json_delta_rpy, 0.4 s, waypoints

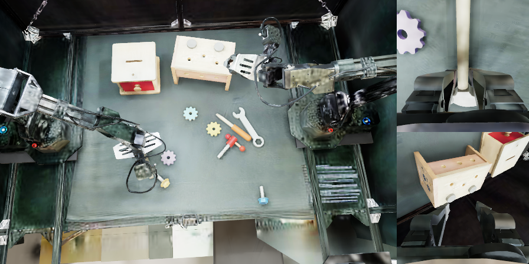R 123 -154 237, 58 46 -67, -3 83 55, 43. L -69 152 14, 0 0 -100, -27 96 0, 15. Camera -308 -23 995, 29 -2 -96, -6 -100 0

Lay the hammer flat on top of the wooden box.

{"right": {"position": {"x": 0.0, "y": 0.6, "z": -14.1}, "rotation": {"roll": -2.0, "pitch": 0.4, "yaw": -0.3}}, "left": {"position": {"x": 10.6, "y": 2.6, "z": 48.1}, "rotation": {"roll": 0.0, "pitch": 0.0, "yaw": -0.6}, "grip": 0.00}}
